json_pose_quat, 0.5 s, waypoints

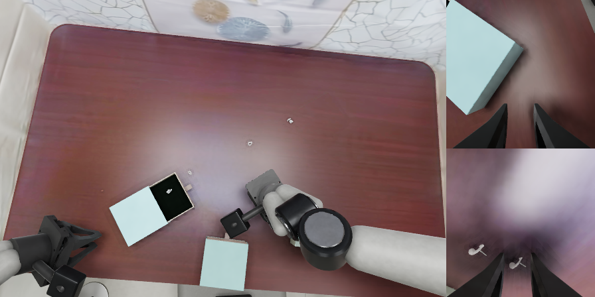R 328 -51 13, 0 0 -100, 88 47 0, 23. L 266 313 54, 0 -53 -85, -86 44 -27, 23. Camera 347 67 590, 17 -5 -98, -6 -100 4
{"right": {"position": [0.328, -0.051, 0.013], "rotation": [0.001, 0.514, 0.858, -0.001], "gripper": 0.023}, "left": {"position": [0.266, 0.313, 0.054], "rotation": [0.134, 0.474, -0.837, 0.239], "gripper": 0.023}}

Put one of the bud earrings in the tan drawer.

{"right": {"position": [0.327, -0.051, 0.014], "rotation": [0.001, 0.513, 0.858, 0.001], "gripper": 0.024}, "left": {"position": [0.268, 0.313, 0.056], "rotation": [0.133, 0.474, -0.837, 0.240], "gripper": 0.024}}
